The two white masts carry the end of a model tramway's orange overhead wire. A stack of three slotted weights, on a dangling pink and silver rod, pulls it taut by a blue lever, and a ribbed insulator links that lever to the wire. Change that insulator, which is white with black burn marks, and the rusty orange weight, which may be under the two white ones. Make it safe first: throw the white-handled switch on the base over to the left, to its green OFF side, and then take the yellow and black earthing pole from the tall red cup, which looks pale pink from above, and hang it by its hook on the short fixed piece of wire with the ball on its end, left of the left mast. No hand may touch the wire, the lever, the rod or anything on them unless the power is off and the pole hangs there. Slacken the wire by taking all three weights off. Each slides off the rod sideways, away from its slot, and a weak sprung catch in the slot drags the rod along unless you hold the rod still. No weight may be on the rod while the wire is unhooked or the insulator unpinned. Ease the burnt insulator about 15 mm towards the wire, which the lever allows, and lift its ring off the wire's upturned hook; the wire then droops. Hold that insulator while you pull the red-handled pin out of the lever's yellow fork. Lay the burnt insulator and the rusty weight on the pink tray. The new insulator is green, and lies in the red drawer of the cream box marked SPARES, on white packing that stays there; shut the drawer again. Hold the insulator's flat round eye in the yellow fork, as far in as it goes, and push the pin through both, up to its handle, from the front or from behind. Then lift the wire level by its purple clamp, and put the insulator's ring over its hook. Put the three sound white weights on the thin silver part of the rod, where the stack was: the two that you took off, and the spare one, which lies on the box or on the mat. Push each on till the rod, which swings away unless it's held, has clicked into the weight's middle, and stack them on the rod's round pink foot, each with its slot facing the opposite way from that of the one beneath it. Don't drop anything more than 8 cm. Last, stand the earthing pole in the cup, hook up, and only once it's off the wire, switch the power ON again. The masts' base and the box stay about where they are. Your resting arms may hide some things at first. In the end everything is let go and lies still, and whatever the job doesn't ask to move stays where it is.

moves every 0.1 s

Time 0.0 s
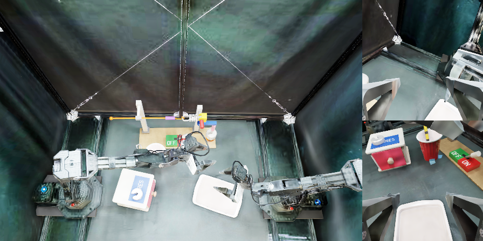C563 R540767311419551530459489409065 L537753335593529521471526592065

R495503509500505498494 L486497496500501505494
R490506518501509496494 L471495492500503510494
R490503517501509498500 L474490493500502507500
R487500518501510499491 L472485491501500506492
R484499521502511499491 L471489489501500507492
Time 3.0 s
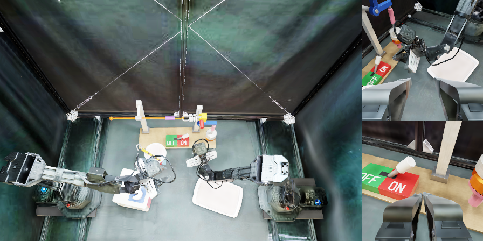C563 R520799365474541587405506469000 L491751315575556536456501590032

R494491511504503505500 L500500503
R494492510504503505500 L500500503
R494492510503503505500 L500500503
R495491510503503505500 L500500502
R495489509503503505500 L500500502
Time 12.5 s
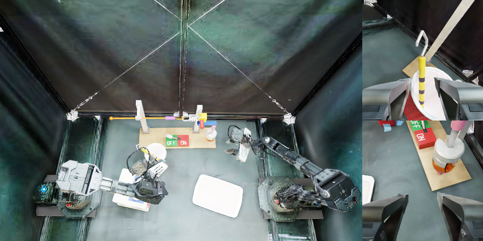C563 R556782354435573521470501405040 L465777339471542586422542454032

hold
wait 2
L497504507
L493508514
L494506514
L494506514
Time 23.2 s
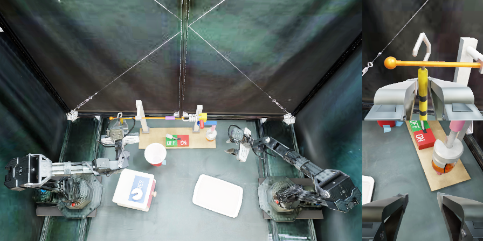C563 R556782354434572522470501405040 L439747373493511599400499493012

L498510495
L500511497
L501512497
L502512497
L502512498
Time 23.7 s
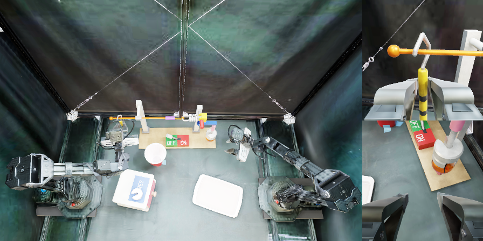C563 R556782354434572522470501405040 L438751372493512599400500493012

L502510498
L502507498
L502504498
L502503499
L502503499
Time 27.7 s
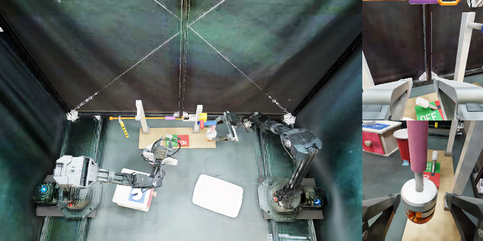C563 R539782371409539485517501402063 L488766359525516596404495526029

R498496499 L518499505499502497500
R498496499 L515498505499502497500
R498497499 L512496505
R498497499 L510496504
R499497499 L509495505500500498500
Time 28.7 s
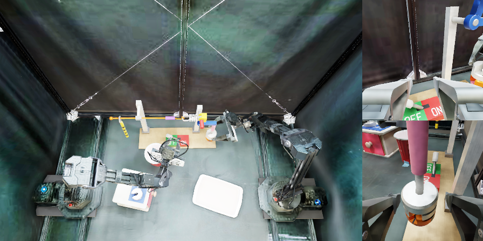C563 R539782371409538484517501402063 L496769359529517594405495531029

L501492505
L501492505
L501492504
L501493503
L500494503
L500494503
L500494503
L500494503
L500494503
L500494503
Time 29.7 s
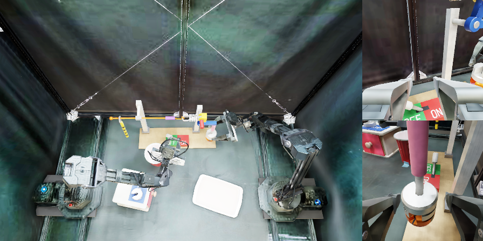C563 R539781371409538484517501402063 L497768360529517594405496530029

L500494502
L500495501
L500496500
L500496500
L500496500
L500496500
L500496500
L500496500
L499496500
L499497500
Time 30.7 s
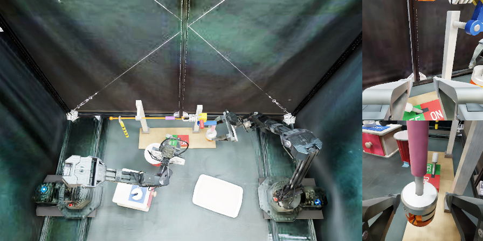C563 R539781371409538484517501402063 L497767360529516594405497530029

hold
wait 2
L513506500500503500505
L527512501500506500505
L537519501500508500500
L529518501500506501500
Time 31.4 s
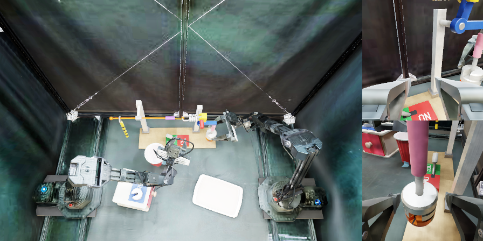C563 R539781371409538484517501402063 L505769361535516592407498536034

L529520501500506501500
L532524501500506501500
L537527501500507500500
L527522501500506500500
L525524502500506500500
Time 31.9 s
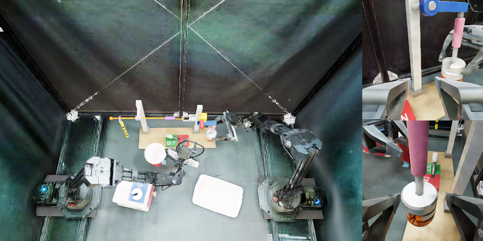C563 R539781371409538484517501402063 L518777361543515589410498544034

L527529502499506501500
L531534502499507501500
L523526502499505501500
L520528502499505501505
L521533503498505500505
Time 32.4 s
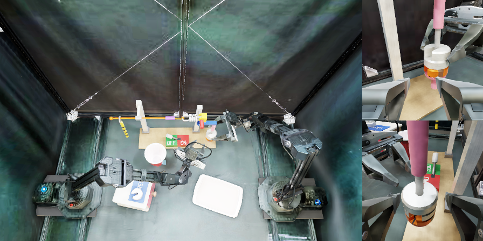C563 R539781371409538484517501402063 L529788362550517585414498552037

L522540503498506501500
L515530503499504501500
L514525506499503501500
L515522508498503500500
L512519508
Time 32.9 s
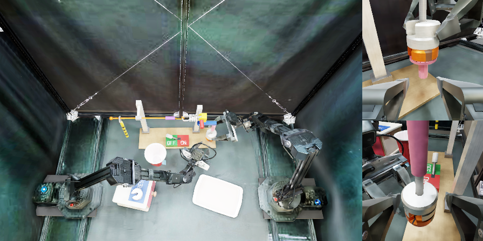C563 R539781371409538484517501402063 L536799364555519581418498557038

L510513511
L510508512
L509506512
L505506508
L505504507
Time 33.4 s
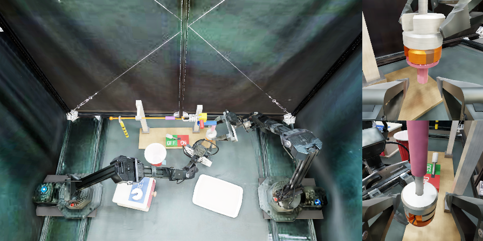C563 R539781371409538484517501402063 L540801369556519581418499557038

L505503506
L505504505
L504504507
L504505507
L504503507
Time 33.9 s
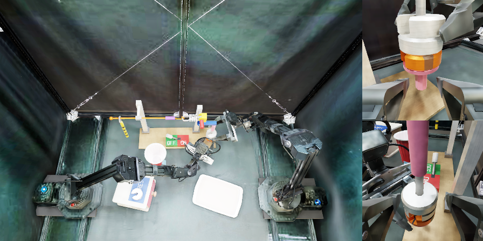C563 R539781371409538484517501402063 L542801372556519581418499557038

L502504505
L501504502
L500504500
L500504499
L500504499
L500504499
L500504499
L500504499
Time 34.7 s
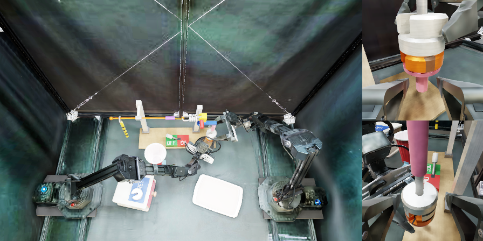C563 R539781371409538484517501402063 L542801373556519581418499557038

L501502499
L501500499
hold
hold
R501500500500499500474 L500500499500501500467
R500500500500499501474 L500500499500501500467
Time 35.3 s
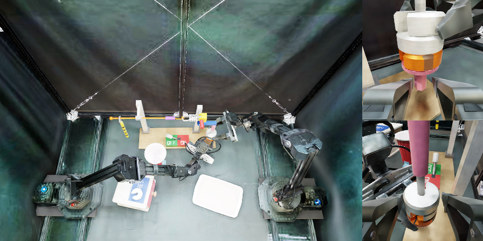C563 R539781371409538484518501402051 L542801373556519581418499557021

R500501500500500500485 L500501500500500500480
R500500501500500500488 L500500498500500500490
R500501500500500500488 L500500498500500500490
R500501501500500500488 L500500498500500500490
L500501498
hold
L500501498
L500501498
R505500502 L500501498
R511500503
R517500505
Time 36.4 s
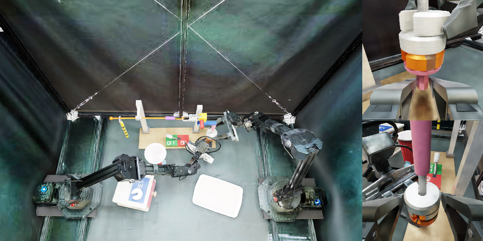C563 R540781371409538483519501402049 L542801373556519581418499557017

R520499506
R517499506
R515499505
R512499503
R512499502
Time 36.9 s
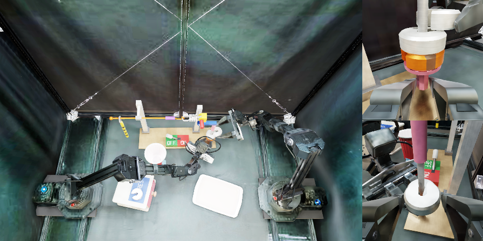C563 R546781372409538483519501402049 L542801373556519581418498557017

R511499502
R512499503
R512499502
R509498502
R506499501
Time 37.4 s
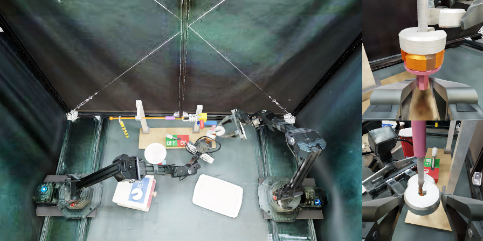C563 R549781373409538483519501402049 L542801373556519581418499557017

R503499501
R503498500
R503499501
R503499501
R503499501
R503499501
R503499501
R502499500
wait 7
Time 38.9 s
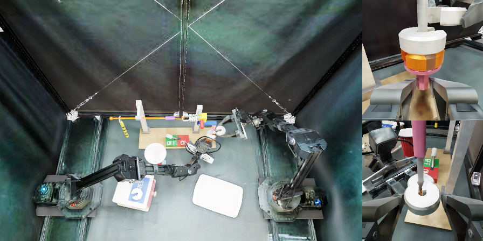C563 R550781373409538483518501402049 L542801373556519581418499557017

hold
hold
hold
R511504502 L500499499500500500524
R522508504 L500500501500500500524
R524521504 L500499500500500500518
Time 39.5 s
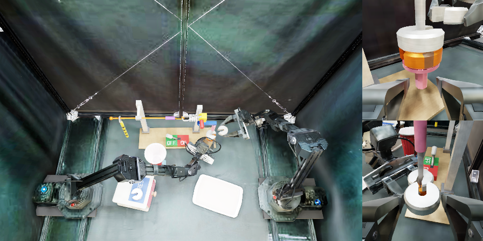C563 R554782374409538484518503402049 L542802372556519581418499557038

R519535501 L499499502
R514541498 L498498505
R510543497 L493498496
R509542497 L488498489
R506534498 L489494487
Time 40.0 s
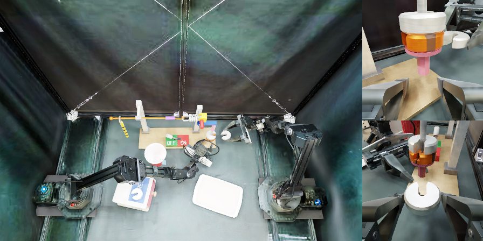C563 R559797374409537484519503402049 L540806369555522580418497557040

R504525498 L490485486
R502518498 L490481487501500497500
R502515499 L490482489501499497500
R502510499 L494483494501499497500
R502510499 L497484500501499497500
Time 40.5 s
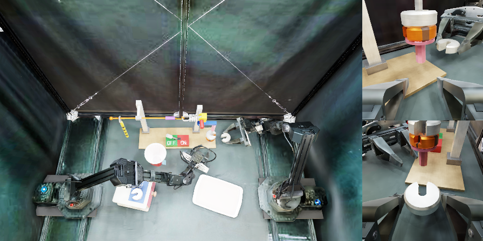C563 R560803374409537484518502402049 L536805362556521580418497558040

R501512499 L499485504501499497500
R501513499 L500485505
R501510499 L500485506
R501509499 L500485506
R501510500 L500485506
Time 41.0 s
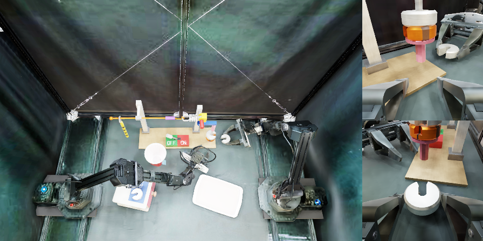C563 R560806373409537484518502402049 L536805362556521580418497558040

R501511500 L500485506
R501510500 L500485506
R501507501 L500487504
R501505501 L500493504
R500505501 L499497504
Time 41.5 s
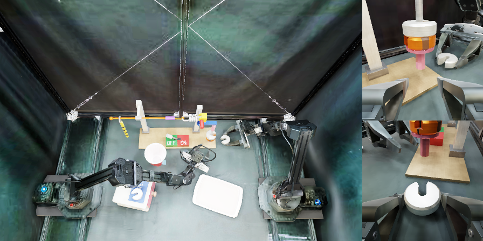C563 R560808373408537484518501402049 L536802362556520580418498558040

R501505501 L499498503
R500504501 L499499503
R500504501 L499498503
R500504501 L499498503
R500504501 L499499503
R500504501 L499498503
R500504501 L499499503
R500504501 L499499503
R500504501 L499499503
R500504501 L499498503
R500504501 L499499503
R500504500 L499499503
R500504500 L499498503
R500504501 L499499503
R500504501 L499499503
R500504500 L499499503
R500504501 L499499503
R500504501 L499499503
R500504501 L499499502
R500504501
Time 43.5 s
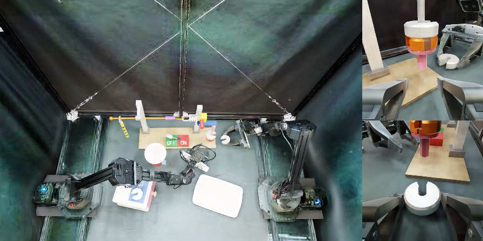C563 R560808373408536484518501402049 L536802363556519581418498557040

R500504501
R500504501
R500504501
R500504501500500499517 L501489503497504503508
R500504501500500499517 L501479505495508505508
R500504500500499499512 L499467507493513506515
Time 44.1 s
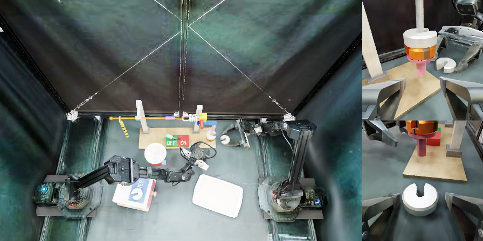C563 R560808374408536485516501401064 L536797364560524576422498562049

R500504498 L497463508492515507511
R500505497 L497473505494512506506
R508497499 L501482505495510505508
R517489501 L505489504495510505507
R524478503 L511494508497508503500
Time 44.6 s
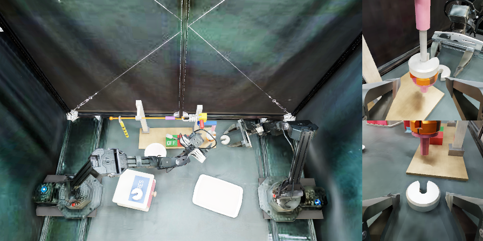C563 R564807373409537484518500402065 L536787367569535563434498575064

R526468506 L516496513498504501500
R517476504 L513498510
R494487501500499504491 L515507508
R474494498499498508491 L517512510
R461499496499498510482 L514512508
